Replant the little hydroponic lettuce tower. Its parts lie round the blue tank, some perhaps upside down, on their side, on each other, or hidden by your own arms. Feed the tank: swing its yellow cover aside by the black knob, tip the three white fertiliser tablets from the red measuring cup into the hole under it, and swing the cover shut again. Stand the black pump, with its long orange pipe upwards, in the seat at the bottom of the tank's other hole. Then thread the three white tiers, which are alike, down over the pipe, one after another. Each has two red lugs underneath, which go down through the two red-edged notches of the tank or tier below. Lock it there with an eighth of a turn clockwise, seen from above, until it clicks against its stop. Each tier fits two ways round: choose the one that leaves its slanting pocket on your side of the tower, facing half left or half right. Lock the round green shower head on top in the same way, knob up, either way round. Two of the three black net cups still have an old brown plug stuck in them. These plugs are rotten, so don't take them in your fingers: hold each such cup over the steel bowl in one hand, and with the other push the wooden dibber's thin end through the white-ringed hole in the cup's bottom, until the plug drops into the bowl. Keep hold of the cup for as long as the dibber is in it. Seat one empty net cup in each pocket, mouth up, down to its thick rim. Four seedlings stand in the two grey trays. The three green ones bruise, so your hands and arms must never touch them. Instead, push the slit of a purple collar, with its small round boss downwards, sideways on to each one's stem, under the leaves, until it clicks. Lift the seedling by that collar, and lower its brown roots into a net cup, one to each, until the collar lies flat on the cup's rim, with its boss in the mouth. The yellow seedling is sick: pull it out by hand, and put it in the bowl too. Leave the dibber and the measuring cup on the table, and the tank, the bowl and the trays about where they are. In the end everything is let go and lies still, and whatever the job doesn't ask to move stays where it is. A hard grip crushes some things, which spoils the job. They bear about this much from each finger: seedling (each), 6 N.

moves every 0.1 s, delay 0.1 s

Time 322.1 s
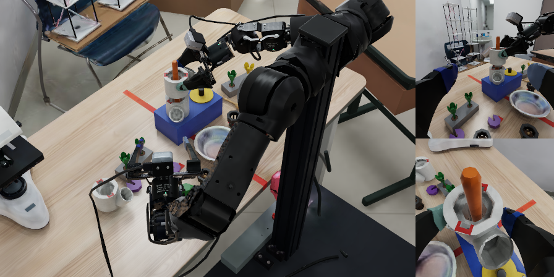C549 R477739511413546479476498597064e577699515 L478722450493474596600500507089e501690379

R501502499
R501502499
R501502499
hold
R500503499
R499505498501500500490
R499505498
R499505499
R499504500
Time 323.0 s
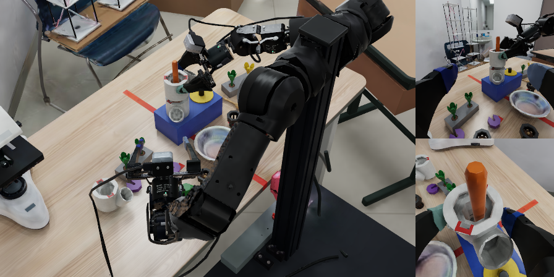C549 R477741510414546479475497597064e576699515 L478722450493474596600500507089e501690379

R500504500
R500504500
R500505499
R500505499
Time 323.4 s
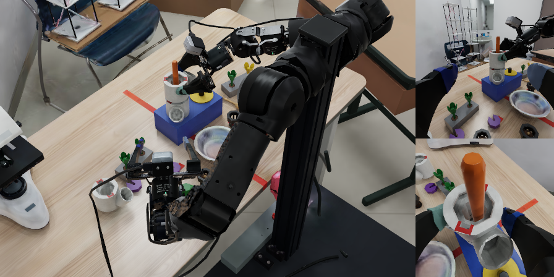C549 R477743510414546480476497597064e576699514 L478722450493474596600500507089e501690379

R500505499
R500504499
R500504499
R500502500
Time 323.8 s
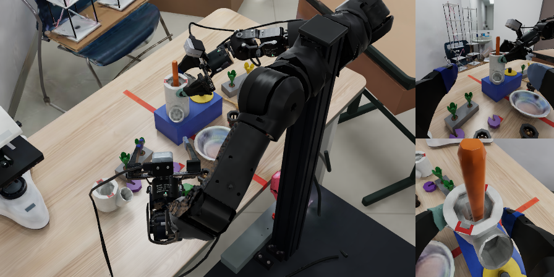C549 R477744510414546480476497597064e576700514 L478722450493474596600500507089e501690379

hold
hold
hold
R500500501500508500490
R500499503500516500490
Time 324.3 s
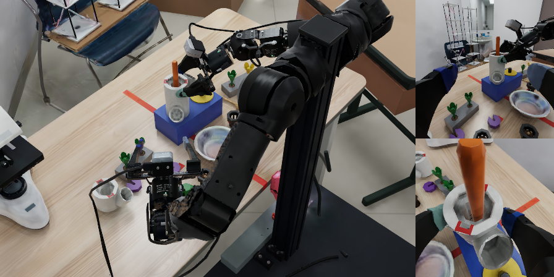C549 R477745511413546482478497597064e576700513 L478722450493474596600500507089e501690379

R500498501500519500490
R500498500500519500490
R499498499500519500490
R500499500500519500490
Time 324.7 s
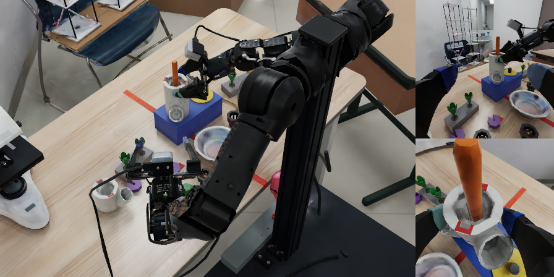C549 R477745512411546504504497600064e578704509 L478722450493474596600500507089e501690379

R500499500500519500490
R501499500499519500490
R501500499499519500490
R501500499500519500490
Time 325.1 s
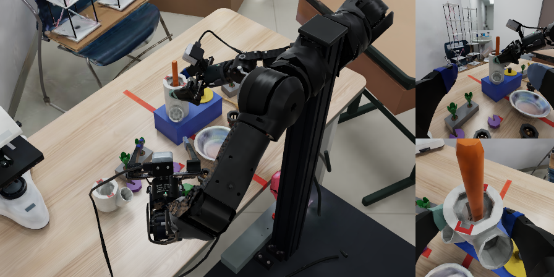C549 R478745513416546528530497595064e576708503 L478722450493474596600500507089e501690379

R501501499500519500490e490513470
R501501500500519500490e489513466
R501502500498512500490
R500502499499503500490
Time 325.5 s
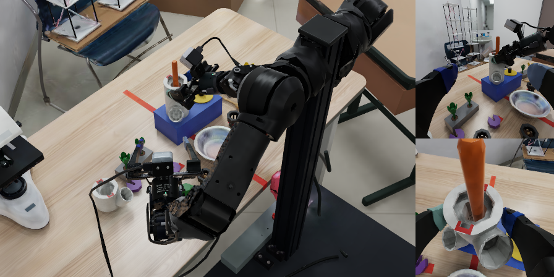C549 R478744513425546549553496585064e573712494 L478722450493474596600500507089e501690379

hold
hold
hold
R500500499500500500514
R500500499500500500513
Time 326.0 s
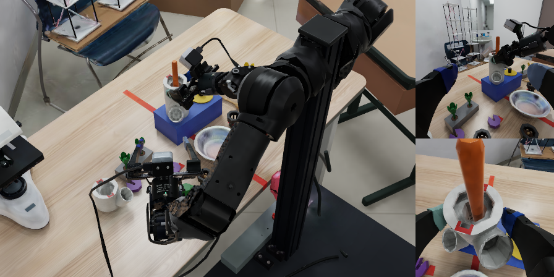C549 R478744513426546550554497584064e572713493 L478722450493474596600500507089e501690379

R500500499500500500511
R501502500
R501502501
R501501501
R507494497
R513487494
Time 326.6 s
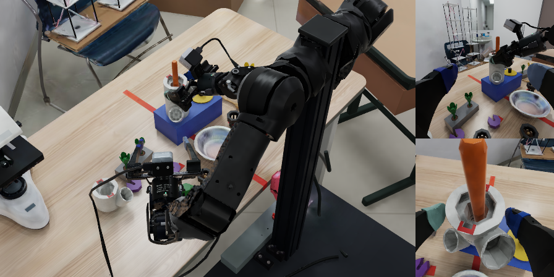C549 R478744513426546550554497584076e573713492 L478722450493474596600500507089e501690379

R517480490
R519478487e518505490
R512485490e512505488
R505495496
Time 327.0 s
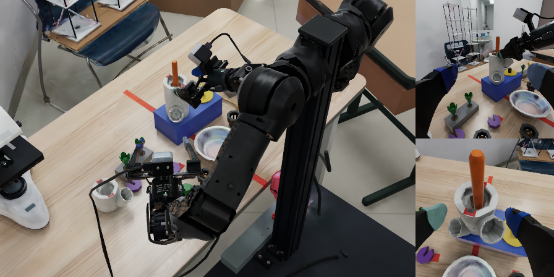C549 R485738509426545550554495584076e577713492 L478722450493474596600500507089e501690379

hold
R500498501
hold
hold
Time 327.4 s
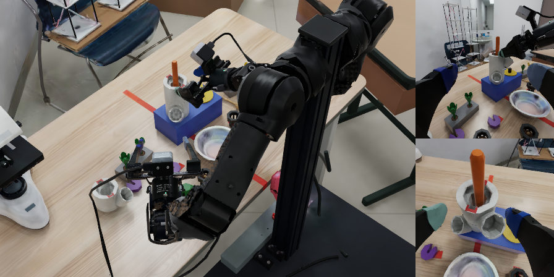C549 R485737509426545550554497584076e580714491 L478722450493474596600500507089e501690379

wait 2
R514497504502495505500 L496506500497494498500
R528495508503491511500 L492511500495487495500
R528499509502494508500e542497493 L495509500497490496500
R527498507502494508505e539494490 L496509499497490496500
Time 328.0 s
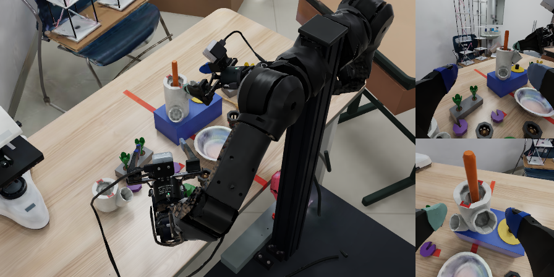C549 R491735510419538545548499588076e589713492 L476725450483479596598496517089e503690378

R530494507502491512505 L491511498495486496500
R528499509502494507500 L494509499496489496500
R528499509502494507500 L494508499497489496494
R530495507503491511500 L491511498496486496494
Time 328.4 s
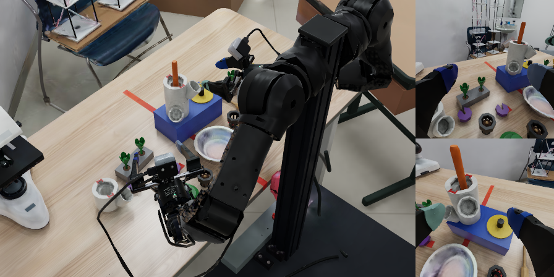C549 R500733513410525536538503592080e604708491 L473729449466485593594493533088e505690377

R529501510503494507500 L494509499497489496500
R529502509502494506500 L494509499497489496500
R532497509503492510500 L490511498495486496500
R528501511503494507500 L494509499496489496500
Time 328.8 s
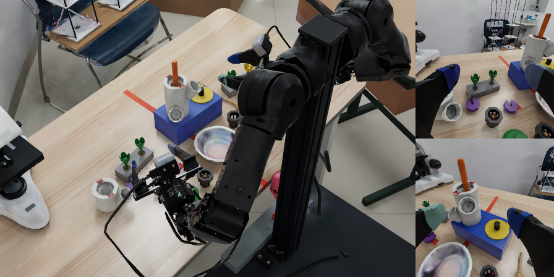C549 R510729515404509526527505596080e613701494 L470733448450493586586491549083e507692377

R528502510502494507510 L494508499497489496500e512507500
R532498510503492510510 L491511498496486495500e514509501
R528502510503494506506 L493509498497488496500
R528502510503493506500 L492508498497488497500
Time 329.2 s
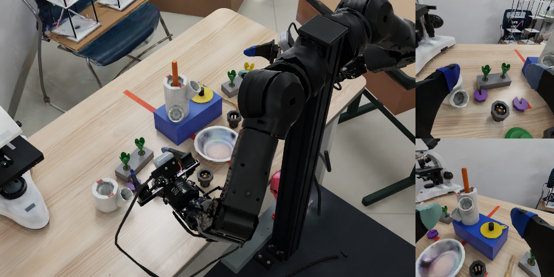C549 R520727518402495516516504599089e618695497 L467738448436501577576489564083e511695377

R533497509503491510500 L489510498496486496500
R528502511503494506500 L492507500497489496500
R527501510502494506500 L491506500497489496500
R532497510503491510500 L489509499496485496500
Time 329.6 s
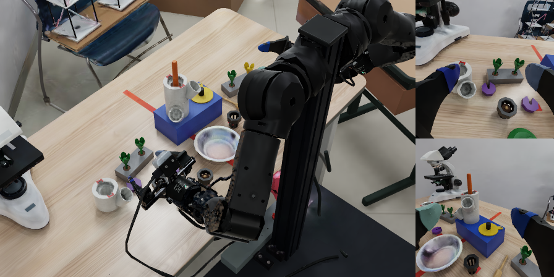C549 R531725520402482505505502600090e619692499 L464742447424510565564490576083e514698378

R526499511503494507500e495504502 L492507500498489497500
R511503508e497504499 L492508500498488496500
R502501504 L488512497495484495500
L488514498494482494500
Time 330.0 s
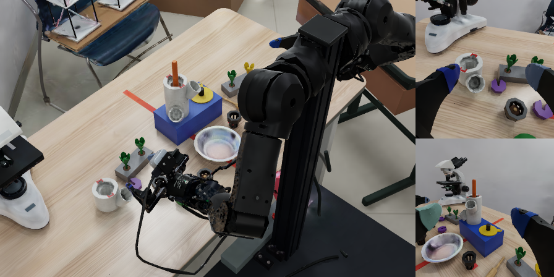C549 R538724522403475497498499600090e618692500 L460747446414518549548492587083e517702382

L487514497494482495500
L486515496494481495500e513520525
L486516496494481494500e528525534
L486513497497487496500
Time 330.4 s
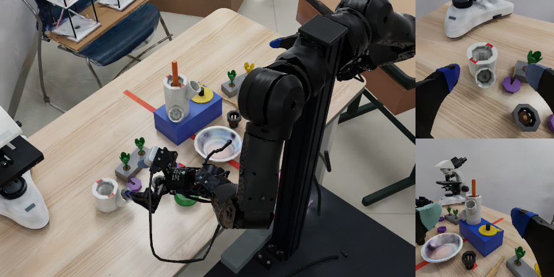C549 R538724523403475498498499600090e618692500 L455753446407528524525497597083e520709390

L486511496499492498500
L487508498499497500500
L490506501500498500500e504506514
L492506501e507506514
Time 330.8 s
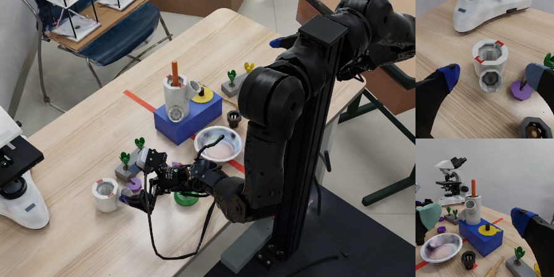C549 R538724523403474498498499600090e618693500 L451757445406531515515499599083e524713397

L493506500500498499500
L493504500
L492504501499499500500
L493504501e504504512
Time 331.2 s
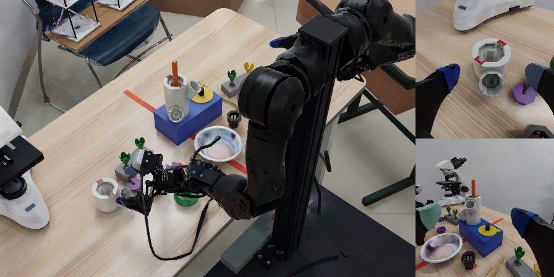C549 R538724523403474498498499600090e618693500 L448759445406532513513500599083e525715401

L496501501e505503510
hold
hold
hold
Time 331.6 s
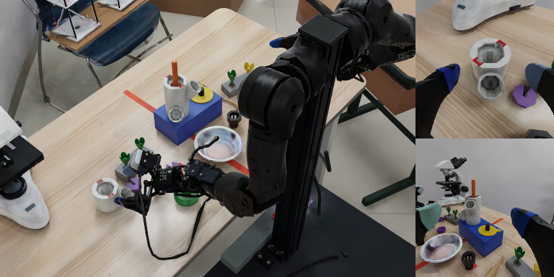C549 R538724523403474498498499600090e618693500 L447760446406532512513500599083e526716404

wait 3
L491505501
L485509501
L483508501
L487507501501499500500
L490506501e496502513
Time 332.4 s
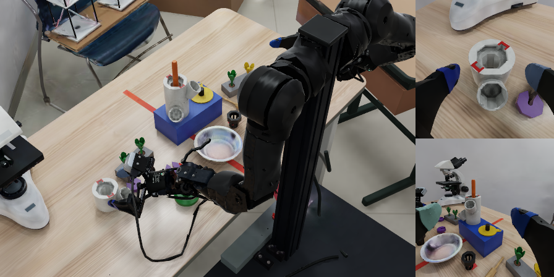C549 R538724523403474498498499600090e618693500 L443763446406533512513500599083e523716407

L492506500e498502512
L494506502
L494504501
L494502502
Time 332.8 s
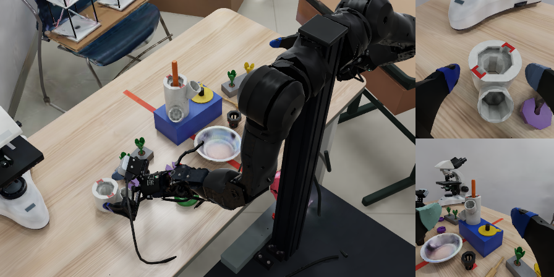C549 R538724523403474498498499600090e618693500 L440766446406533512512499599083e521717411

L494503502
L495503501
L497501501500500500460
L499500501500500500460
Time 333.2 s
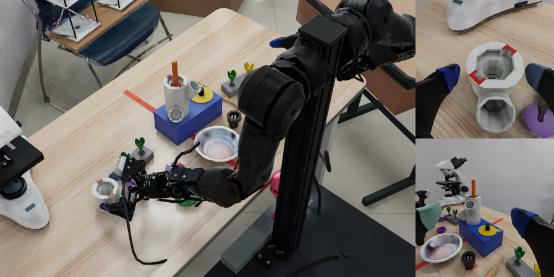C549 R538724523403474498498499600090e618693500 L438767446406533512512500599077e519716413

L499500501500500500460
L499499501500500500460
L500499500500500500460
L500499501500500500460
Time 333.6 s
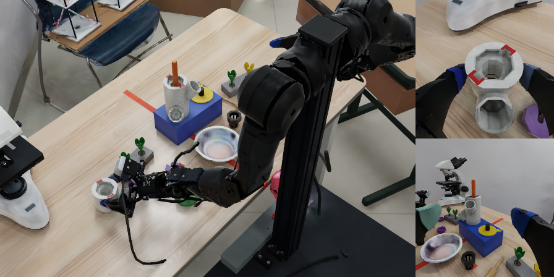C549 R538724523403474498498499600090e618693500 L438767447406533512513499599064e519716413

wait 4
L500489499
L500479499
L502463505500502501490
L504454511500505501490
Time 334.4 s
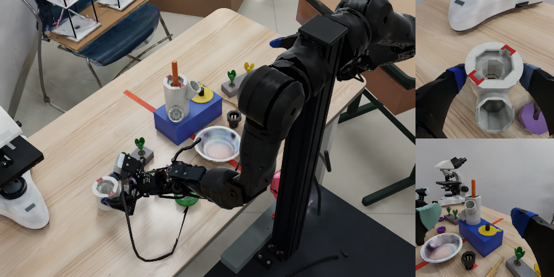C549 R538724523403474498498499600090e618693500 L438763446407536511511499599064e521716410

L511449525502509502490
L517450532502511501490e514499492
L521453537502513500490e515501499
L520453536503512500490
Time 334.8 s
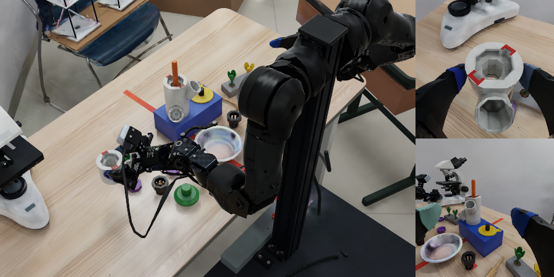C549 R538724523403474498498499600090e618693500 L444746455410538522523499597064e523715403

L519454536502512502490
L521455539502512502490
L522457540502512502490e504505518
L522457541502512503490e508506526
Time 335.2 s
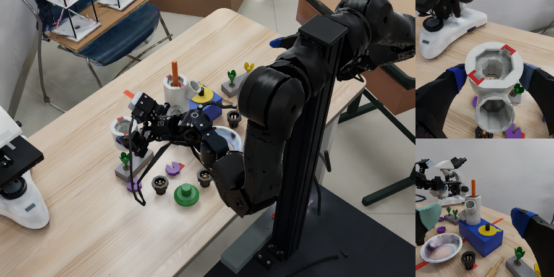C549 R538724523403474498498499600090e618693500 L453731469415539536539498592064e524715404

L524460542503511502490
L522459541502511503490
L524460543502512502490
L524460543502512502490e493500534
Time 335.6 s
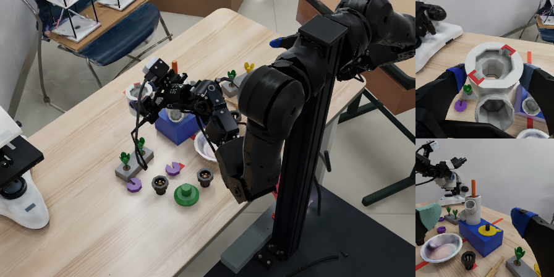C549 R538724523403474498498499600090e618693500 L462717484422539548552498586064e524717414

L522466539502510503490e495499532
L519473534501509503490
L517479530500508502490
L516482529500507502490
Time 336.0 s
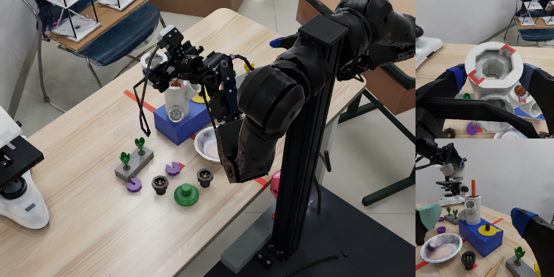C549 R538724523403474498498499600090e618693500 L471707498428538559563498578064e521717424

L515485527501507503490
L513488523500506503490e489495514
L510490518500504502490e487495511
L507490515501503502490
